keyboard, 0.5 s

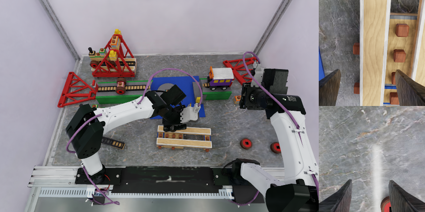R 340 648 375, 5 76 64, 100 0 -7, 37. L 44 760 325, 48 88 0, -6 3 -100, 55. Camera 850, -3 87 49, 100 3 0

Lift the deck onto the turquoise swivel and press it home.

L> d1
